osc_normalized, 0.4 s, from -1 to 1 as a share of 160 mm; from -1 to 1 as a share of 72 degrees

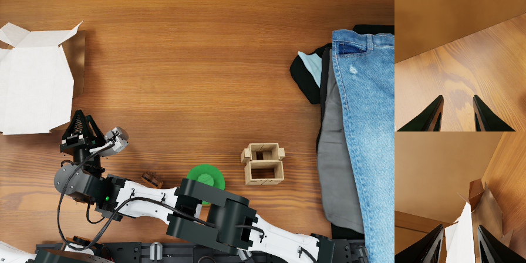R 312 275 142, 99 17 -4, 1 -29 -96, 36. L 131 575 204, 35 68 -64, 89 -46 0, 31. Camera 29 35 866, 32 -3 -95, -1 -100 2

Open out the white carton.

[0.040, 0.140, 0.005, -0.011, -0.015, -0.037, 0.33, 0.000, 0.000, 0.000, 0.000, 0.000, 0.000, 0.34]
